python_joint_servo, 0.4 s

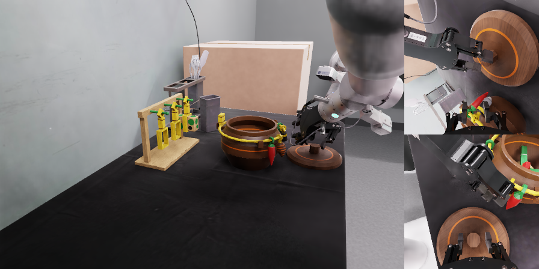R joints 67 69 -105 -117 50 15 13, 322 -105 49, 23 68 -70, 95 -31 1, 39. L joints -82 31 120 -119 27 37 -20, 368 -51 96, 53 -60 -60, -14 64 -76, 29. Camera 275 695 364, 42 -83 -37, -90 -44 -2
right.servo_j([1.171, 1.206, -1.840, -2.037, 0.880, 0.268, 0.232])
right.gripper.move(0.039)
left.servo_j([-1.440, 0.534, 2.098, -2.074, 0.471, 0.652, -0.356])
left.gripper.move(0.029)

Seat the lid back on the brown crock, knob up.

right.servo_j([1.153, 1.177, -1.848, -2.006, 0.878, 0.254, 0.218])
right.gripper.move(0.000)
left.servo_j([-1.480, 0.693, 2.056, -2.218, 0.407, 0.679, -0.361])
left.gripper.move(0.030)
